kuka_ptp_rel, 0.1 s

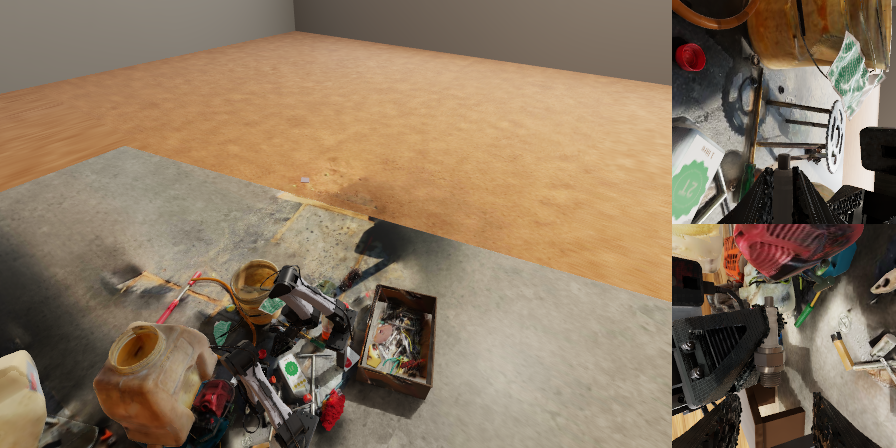R joints 11 140 14 89 -51 57, 242 -52 270, 35 85 -40, -9 -39 -92, 37. L joints -24 140 25 83 34 -58, 284 0 256, 41 -80 -44, 2 -47 88, 11. Camera -241 499 1572, 27 -72 -64, -94 -35 0

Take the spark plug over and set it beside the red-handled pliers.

R: PTP_REL {A1 -0.39, A2 -1.56, A3 0.74, A4 -3.08, A5 -1.52, A6 2.61}
R: GRIP(35.8)
L: PTP_REL {A1 0.64, A2 -0.43, A3 0.72, A4 -1.87, A5 1.87, A6 -2.99}
L: GRIP(0.0)
